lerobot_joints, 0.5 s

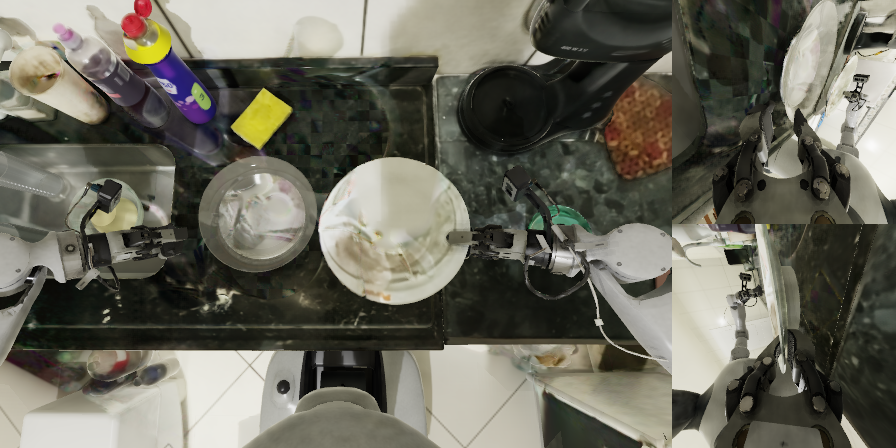R joints -8 -7 3 -107 66 2 54, 371 -187 253, 15 92 -36, -7 -35 -93, 7. L joints 109 -5 -107 -102 -52 8 -60, 376 312 223, 27 -74 -62, 21 -58 79, 23. Camera 294 0 857, 17 3 -99, 1 -100 -3
{"right_j1.pos": -7.6, "right_j2.pos": -6.7, "right_j3.pos": 3.3, "right_j4.pos": -107.1, "right_j5.pos": 66.1, "right_j6.pos": 2.0, "right_j7.pos": 54.1, "right_grip.pos": 5, "left_j1.pos": 108.9, "left_j2.pos": -5.1, "left_j3.pos": -107.2, "left_j4.pos": -101.6, "left_j5.pos": -52.0, "left_j6.pos": 8.3, "left_j7.pos": -60.2, "left_grip.pos": 19}

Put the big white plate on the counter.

{"right_j1.pos": -10.6, "right_j2.pos": -8.4, "right_j3.pos": 0.9, "right_j4.pos": -104.9, "right_j5.pos": 64.3, "right_j6.pos": -2.8, "right_j7.pos": 52.4, "right_grip.pos": 0, "left_j1.pos": 108.9, "left_j2.pos": -5.1, "left_j3.pos": -107.2, "left_j4.pos": -101.6, "left_j5.pos": -52.0, "left_j6.pos": 8.3, "left_j7.pos": -60.2, "left_grip.pos": 22}
